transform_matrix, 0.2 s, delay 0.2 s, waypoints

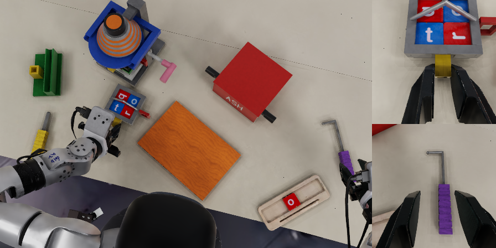R 270 -361 64, 74 33 -59, 40 -92 -1, 39. L 258 183 16, 69 -18 -70, -24 -97 1, 16. Camera 85 -28 911, 23 5 -97, 21 -98 0
right matrix: 0.546 0.397 0.738 0.270 0.227 -0.918 0.325 -0.361 0.807 -0.010 -0.591 0.064; gripper: 0.039
left matrix: 0.680 -0.235 0.694 0.258 -0.157 -0.972 -0.175 0.183 0.716 0.010 -0.698 0.016; gripper: 0.016

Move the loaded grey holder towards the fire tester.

right matrix: 0.561 0.379 0.736 0.273 0.227 -0.926 0.303 -0.373 0.796 -0.003 -0.605 0.048; gripper: 0.040
left matrix: 0.677 -0.238 0.697 0.258 -0.167 -0.971 -0.169 0.185 0.717 -0.003 -0.697 0.016; gripper: 0.000
